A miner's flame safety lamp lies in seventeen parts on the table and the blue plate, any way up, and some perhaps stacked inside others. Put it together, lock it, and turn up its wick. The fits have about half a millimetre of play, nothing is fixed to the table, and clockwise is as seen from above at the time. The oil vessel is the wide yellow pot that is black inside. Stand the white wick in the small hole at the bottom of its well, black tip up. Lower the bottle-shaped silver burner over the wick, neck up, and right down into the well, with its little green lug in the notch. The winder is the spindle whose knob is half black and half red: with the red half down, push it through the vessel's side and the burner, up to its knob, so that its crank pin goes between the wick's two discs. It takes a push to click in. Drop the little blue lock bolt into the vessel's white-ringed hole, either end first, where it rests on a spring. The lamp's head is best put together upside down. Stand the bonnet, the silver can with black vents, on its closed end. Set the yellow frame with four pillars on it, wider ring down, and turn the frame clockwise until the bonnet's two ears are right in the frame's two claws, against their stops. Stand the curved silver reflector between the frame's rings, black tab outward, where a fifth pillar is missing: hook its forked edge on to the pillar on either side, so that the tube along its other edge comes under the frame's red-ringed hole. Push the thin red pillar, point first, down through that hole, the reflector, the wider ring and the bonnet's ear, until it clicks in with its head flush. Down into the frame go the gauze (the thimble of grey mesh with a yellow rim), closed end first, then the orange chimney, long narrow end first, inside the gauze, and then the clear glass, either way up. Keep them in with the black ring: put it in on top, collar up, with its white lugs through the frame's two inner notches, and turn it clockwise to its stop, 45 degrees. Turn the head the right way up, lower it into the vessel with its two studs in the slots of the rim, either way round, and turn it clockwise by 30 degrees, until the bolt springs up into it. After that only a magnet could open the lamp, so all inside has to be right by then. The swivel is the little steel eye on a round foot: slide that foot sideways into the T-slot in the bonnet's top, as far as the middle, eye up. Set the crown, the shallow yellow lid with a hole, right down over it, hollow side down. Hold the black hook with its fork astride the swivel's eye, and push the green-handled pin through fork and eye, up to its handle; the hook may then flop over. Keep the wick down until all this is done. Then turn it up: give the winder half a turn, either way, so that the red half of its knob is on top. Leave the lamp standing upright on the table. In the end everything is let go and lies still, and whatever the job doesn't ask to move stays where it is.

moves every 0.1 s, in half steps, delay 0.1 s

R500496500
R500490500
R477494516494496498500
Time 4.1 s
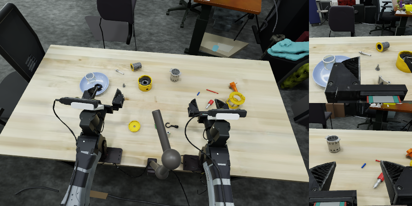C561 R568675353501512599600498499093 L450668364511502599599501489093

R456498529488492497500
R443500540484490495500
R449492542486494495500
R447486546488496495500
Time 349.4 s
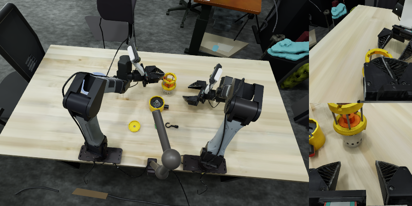C561 R550702383418538542547504588073 L519671389595517527527500404000

R430518497499492508500
R438510503495498508500
R454510499488500507500
R466514503484502507500
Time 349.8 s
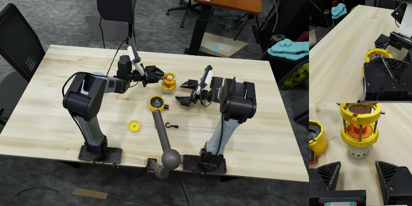C561 R540704384415535540541496591073 L519671389595517527527500404000

R473514510488504505500
R477516512490504505500
R479516508488504503500
R480516505488504503500
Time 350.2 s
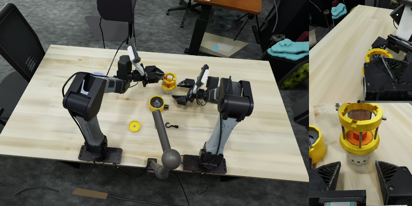C561 R536704387415534541542496591073 L519671389595517527527500404000

R480514507490504503500
R480514507492502503500
R482514505490502503500
R486512503492502503500
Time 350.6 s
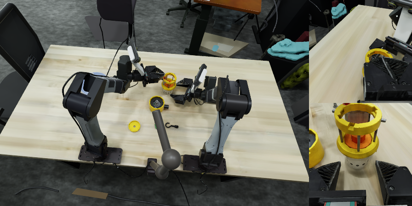C561 R534705388416534542543497590073 L519671389595517527527500404000

R490508503494502502500
R494508500492502503500
R494510496492500503500
R494510496492500501500
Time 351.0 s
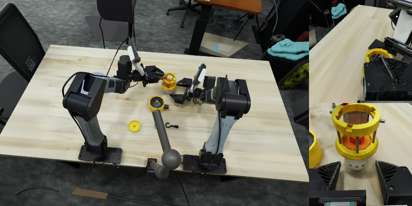C561 R534705389416534542544497590073 L519671389595517527527500404000

R492510497494500500500
R494506498
R496504498
hold
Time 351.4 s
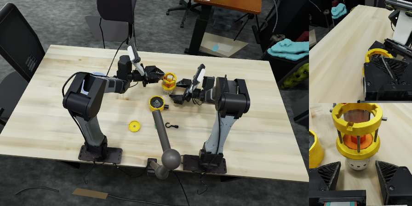C561 R533706388416534541544500590073 L519671389595517527527500404000

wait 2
R501492510504500500500
R501482520508500499500
R490490523506500500500
R480498526
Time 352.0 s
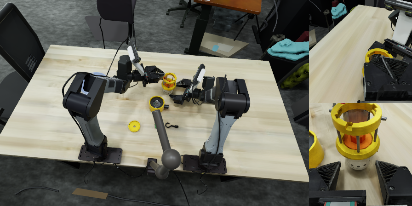C561 R533706389416534542544500590073 L519671389595517527527500404000

R476502522
R479506520498500500500
R485502519
R487498519
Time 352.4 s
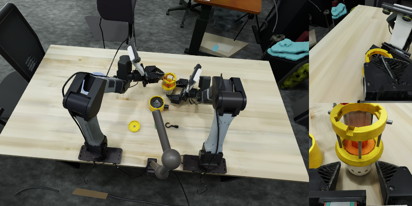C561 R529709390415535540543500590073 L519671389595517527527500404000

R489496517
R489498517
R487500515500502500500
R489500515
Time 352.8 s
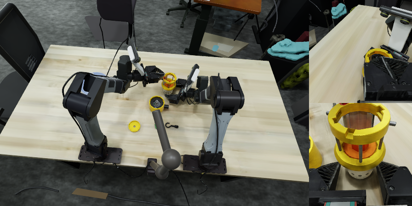C561 R526710391415535540543500590073 L519671389595517527527500404000

R495496514
R499492516
R501490516
R501488516
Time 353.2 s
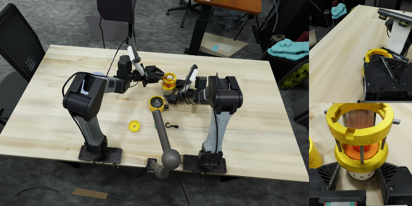C561 R525711391416535540544502590073 L519671389595517527527500404000

R501488514
R501488514
R501490512
R501494508
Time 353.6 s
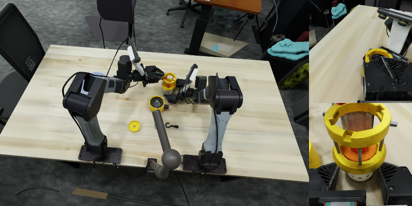C561 R525710392416535541544501590073 L519671389595517527527500404000

R500496504
hold
hold
R500500502500500500460
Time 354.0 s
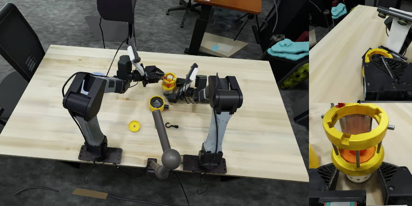C561 R525710392416535541544500590073 L519671389595517527527500404000

R500500502500500500460
R500500500500500500460
R500500500500500500460
R500500500500500500460
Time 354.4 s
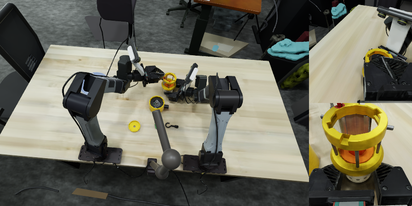C561 R525710393416535541544500590056 L519671389595517527527500404000

hold
L497512492496500500500
L495526486494500502500
L499540486494500502500
L501554488494500502500
L501558490492500503500
L501562488490500503500
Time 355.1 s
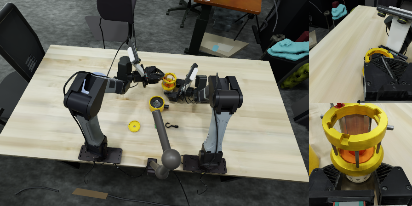C561 R525710393416535541544500590056 L519673389595517526527500404000

L499552488492500503500
L499550488492500503500
L497548488492500503500
L497550486492500503500
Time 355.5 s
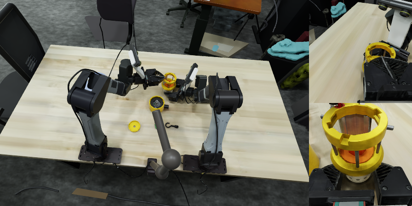C561 R525710393416535541544500590056 L520678389595517526527500404000

L495554484488498505500
L495558484484498507500
L493560484484496507500
L491568483480496507500
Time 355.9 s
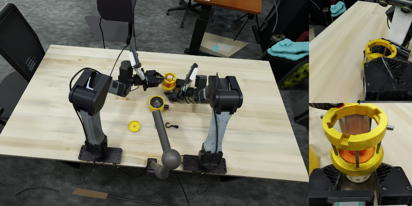C561 R525710393416535541544500590056 L519680389595517526527499404000

L491576481479496510500
L490584479477496510500
L488588479475496512500
L488592477473494512500
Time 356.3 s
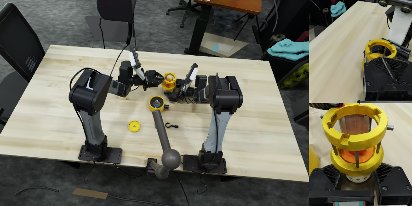C561 R525710393416535541544500590056 L519680389595517526527500404000

L488592477473494512500
L488590477475494512500
L495552486484498507500
L502514494496502500500
L504508498498502500500
L504504502500500500500
L504504504
L504504502
L504506502
L504506502
L502506502
L502506504
L502506504
L502506502
L500506500
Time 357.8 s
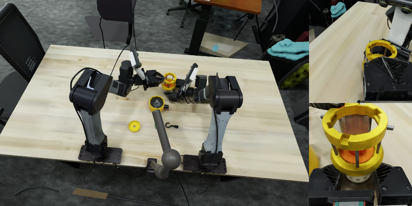C561 R525710393416535541544500590056 L520680390595517526526500404000

L500506500
L500506500
L500506498
L500506498
L500506498
L500506498
L500504498
L500504498
L500504498
L500504498
L500504498
L500504498
L500504498
L500504498
L500504498
L500504498
L478480504498496502500
L456456507498492502500
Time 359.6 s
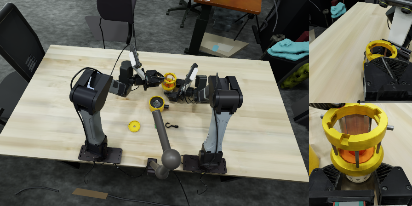C561 R525710393416535541544500590056 L520680390595517526526500404000

L430464509494480504500
L413476511494472506500
L424476508498474506500
L421474512500470506540
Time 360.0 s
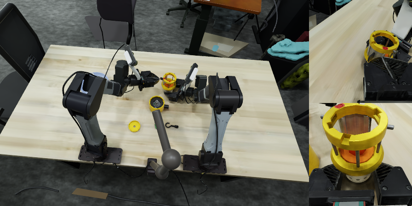C561 R525710393416535541544500590056 L511681389591525532536490407000

L415472514500468506540
L415472516500468506540
L413470518500466506530
L409472519499466508521
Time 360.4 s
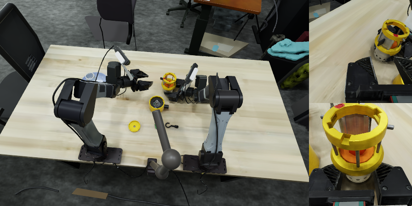C561 R525710393416535541544500590056 L500683391584532544550486415055

L413472516498468506507
L414458524505466508500
L414450526507466508500
L408442531507464508500
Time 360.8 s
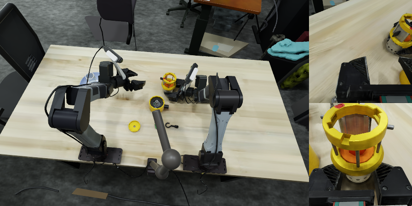C561 R525710393416535541544500590056 L487683393574540554564483425069

L402446531505462508500
L400446531505462510500
L414442532509468507500
L412442533509468509500
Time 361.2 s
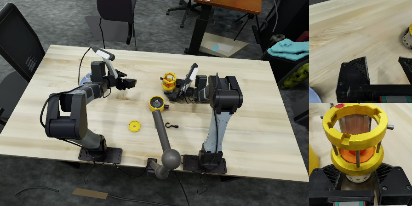C561 R525710393416535541544500590056 L473684394560549563578481440069

L408446531507466510500
L414446528507468510500
L416458530505468510500
L416472530503468510500
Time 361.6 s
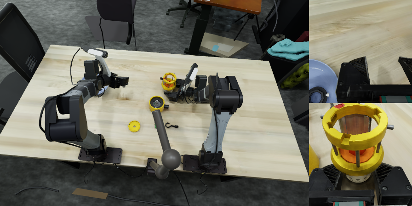C561 R525710393416535541544500590056 L461685396547557568587482454069

L416484528501470510500
L408488527497466510500
L402490527495464510500
L404482529499466510500
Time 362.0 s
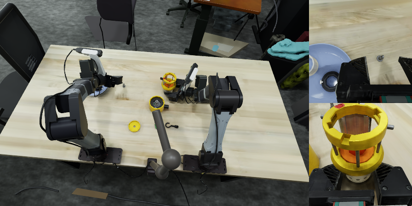C561 R525710393416535541544500590056 L450689398534564569594484469069

L402480529501464512500
L400482528499464514500
L406480525499466512500
L402480525499464512500
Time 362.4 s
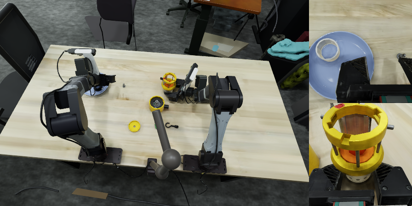C561 R525710393416535541544500590056 L437693399519571568598487486069

L398480526499464514500
L403480523499466512500
L409478523499468512500
L421476522501472512500
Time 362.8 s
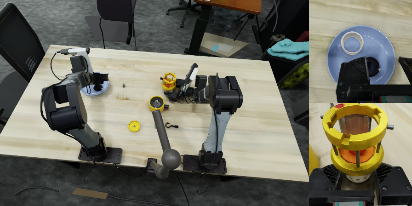C561 R525710393416535541544500590056 L425696401504576565600492503069

L428474523503474512500
L435472521503478510500
L441472518505480510500
L453466518507484508500
